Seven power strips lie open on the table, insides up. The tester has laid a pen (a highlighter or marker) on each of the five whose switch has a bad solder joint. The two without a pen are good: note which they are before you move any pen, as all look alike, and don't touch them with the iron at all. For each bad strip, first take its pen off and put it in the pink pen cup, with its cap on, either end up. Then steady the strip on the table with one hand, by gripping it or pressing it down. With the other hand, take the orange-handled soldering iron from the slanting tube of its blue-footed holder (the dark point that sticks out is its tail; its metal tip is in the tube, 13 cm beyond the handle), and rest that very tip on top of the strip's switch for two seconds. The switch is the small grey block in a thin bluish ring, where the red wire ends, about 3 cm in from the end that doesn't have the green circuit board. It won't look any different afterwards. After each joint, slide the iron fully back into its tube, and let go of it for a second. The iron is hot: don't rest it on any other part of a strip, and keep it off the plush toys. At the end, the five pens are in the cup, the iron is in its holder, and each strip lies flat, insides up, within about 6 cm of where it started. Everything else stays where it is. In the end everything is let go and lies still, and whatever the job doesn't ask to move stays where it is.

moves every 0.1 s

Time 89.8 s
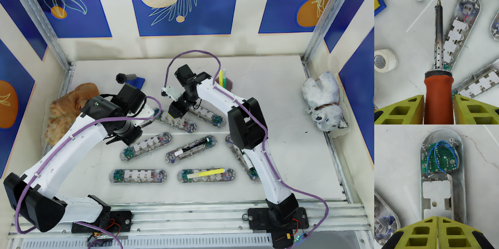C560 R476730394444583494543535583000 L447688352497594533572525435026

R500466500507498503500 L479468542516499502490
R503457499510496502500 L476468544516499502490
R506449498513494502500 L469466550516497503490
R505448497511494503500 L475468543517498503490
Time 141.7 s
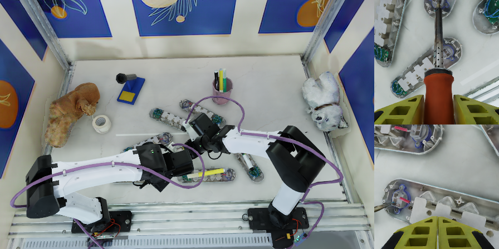C560 R492730355449583521573530561000 L467707323487594532572530438026

R506509498499500497500
R506509498499500497500
R506509498499500497500
R506509498499501497500
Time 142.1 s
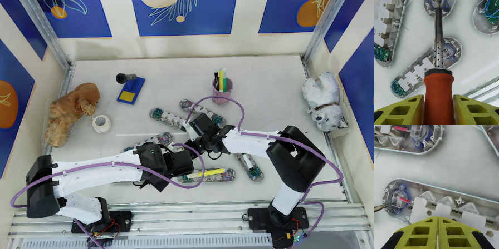C560 R492730355449583521573530561000 L467707323487594532572530438026

R506509498499500497500 L498491499501500495490
R506509498499501497500 L498481499502500491490
R504502499500500499500 L494468498504505485490
R502495501502501501500 L490457498506510481490
R501488501503500503500 L482454511508510484490
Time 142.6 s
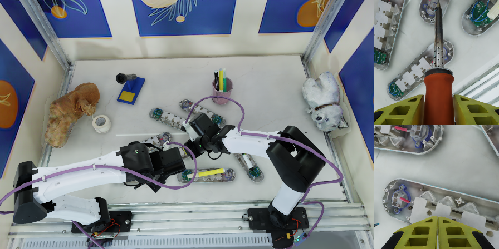C560 R492730355449583521573530561000 L467702321499595531573522435025

R500482502505500504500 L475460522509509490490
R499476503506500505500 L473468530508506495490
R502468499508497504500 L475473534508505498490
R504460495510493504500 L476473536508504499490
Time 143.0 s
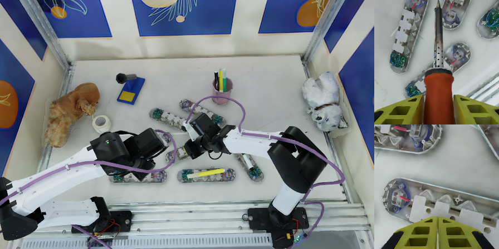C560 R493729355449583522573529561000 L458694329506594534572519434025

R505454492512489503500 L476472539509503500490
R503461493511490503500 L484475529509504500490
R503471491509488500540 L484476529509503501490
R501477490508487498540 L481477533508502501490
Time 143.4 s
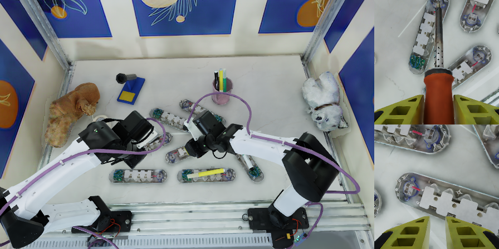C560 R495723353449583522569524569026 L451691337504593536572522434025

R501476489508484496528 L475476541509499502490
R497472494509487499500 L482478533509500501490
R495469496509487500500 L484478532509501501490
R495470495509486499500 L481476536510500501490
